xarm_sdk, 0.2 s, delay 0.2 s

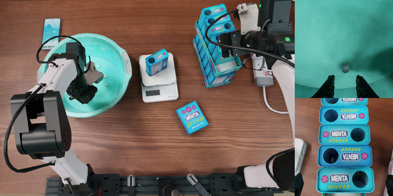R 418 -211 239, 57 16 -80, 27 -96 0, 88. L 301 285 36, -12 8 -99, -54 -84 0, 22. Camera 25 43 903, 30 1 -95, -1 -100 -2
right.set_servo_cartesian([418.2, -210.8, 239.1, -179.8, -36.4, 15.6])
right.set_gripper_position(847)
left.set_servo_cartesian([300.6, 285.5, 35.8, -179.8, 8.2, -32.7])
left.set_gripper_position(214)

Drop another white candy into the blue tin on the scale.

right.set_servo_cartesian([418.3, -210.9, 239.3, -179.8, -36.4, 15.6])
right.set_gripper_position(850)
left.set_servo_cartesian([300.1, 286.2, 22.0, -180.1, 8.2, -32.6])
left.set_gripper_position(213)
